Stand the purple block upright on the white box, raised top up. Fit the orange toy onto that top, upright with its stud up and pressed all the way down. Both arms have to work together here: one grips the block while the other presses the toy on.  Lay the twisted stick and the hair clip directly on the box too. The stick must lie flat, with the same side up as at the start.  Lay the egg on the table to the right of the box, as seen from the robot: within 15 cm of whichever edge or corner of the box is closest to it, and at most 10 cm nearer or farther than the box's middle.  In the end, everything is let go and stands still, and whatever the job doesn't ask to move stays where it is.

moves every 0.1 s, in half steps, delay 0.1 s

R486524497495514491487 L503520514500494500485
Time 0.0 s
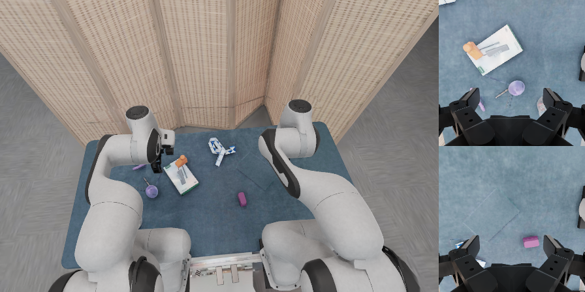C558 R560720369500600502506502400085e567638249 L435719363499600502506502400085e443636244

R475548493488528485487 L505538527500486500485
R463572492482538478487 L508558539498480500485
R459590492477542473500 L511574543496478500500
R460598494475544471500 L515582548494478499500
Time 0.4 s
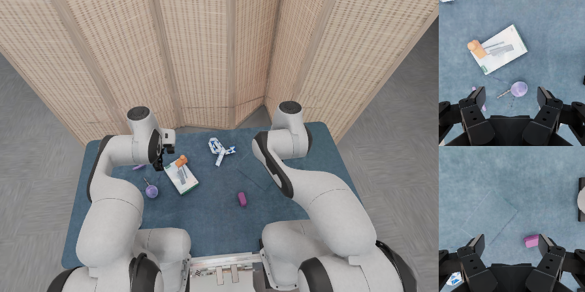C558 R556724368506600499493499400072e565637252 L435722367499600504512504401070e443635247

R464598496475546471500 L515584550494476497500
R466594502475546471500 L515582550494476497500
R465588506475546471500 L513580550494474497500
R463586510475544471500 L513578550494474497500
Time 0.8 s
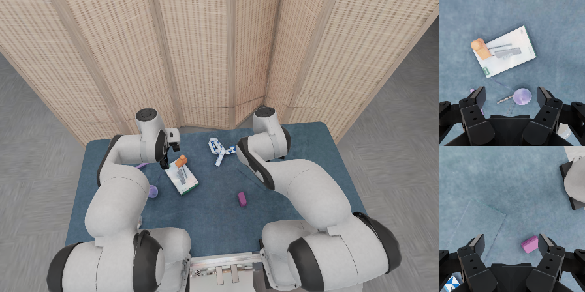C558 R549737365517597485469490406072e560633264 L437732373498600503522504403070e443631258

R461584508475544471500 L513576552496476498500
R461584506473544471500 L512574554496476498500
R459584504473544471500 L514572556496476498500
R459584504473546471500 L514574556494474495500
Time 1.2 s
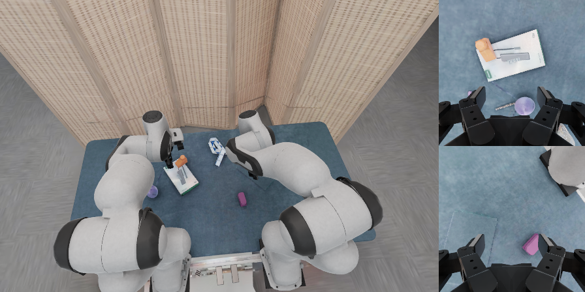C558 R543749364524592470446487417072e558630283 L438742379498600503533503406070e443629270

R458584502473546473500 L514574556494474495500
R458586502473546473500 L514576556494474495500
R458586502473544473500 L514578556496476496500
R456586501473544471500 L514578556496476498500
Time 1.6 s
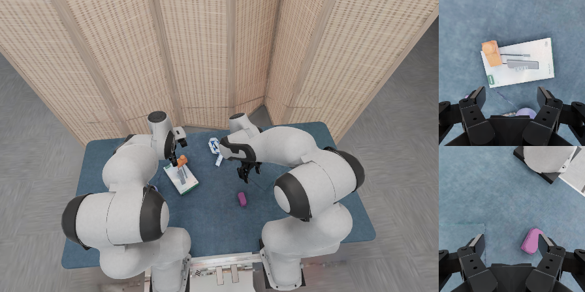C558 R537761363526585454426487434072e558632304 L440751386499600502544503410070e442628282

R454586501473544471500 L514578556496476498500
R466562502478530478500 L511558543496482498500
R468558503480526480500 L510554541496484500500
R472552503482524480500 L506550539496484500500
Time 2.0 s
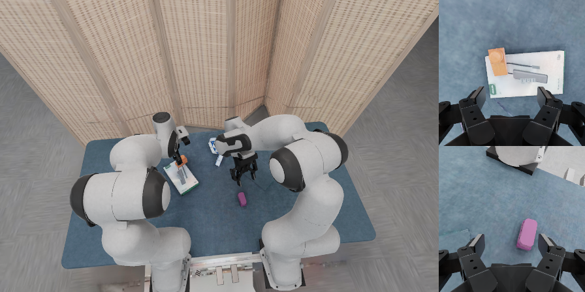C558 R530772362523577440413489453072e558639324 L442760392500600501553501415070e442630295

R474546501484524480500 L504548537498486500500
R480534502488518485500 L503540528498490500500
R482532500487516487500 L501538524498492502500
R482528498487516487500 L502534522498492502500
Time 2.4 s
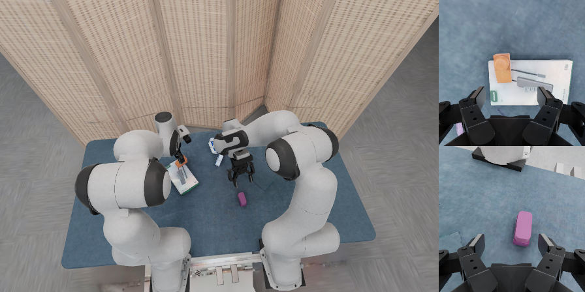C558 R527778362522572434407494463072e557645333 L442765396501600501558500419070e441631302

R482526496489516489500 L502532522498492502500
R480524496489514491500 L504530523498492502500
R478524496489514491500 L504530521498494502500
R478522496489514493500 L504530521500494502500
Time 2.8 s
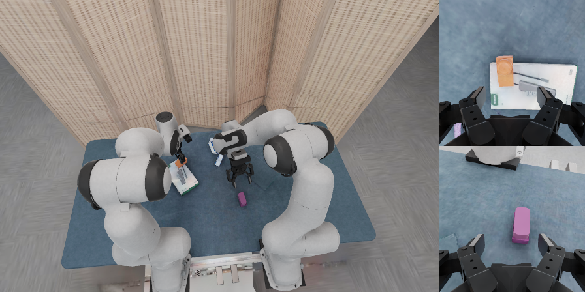C558 R526781362521569431405497468072e557648337 L443767398501600500561500421070e441632305

R478522496489514493500 L504530519
R481520494489514493500 L504528517498494502500
R483516494490510495500 L503524512
R486510495492508497500 L503520512
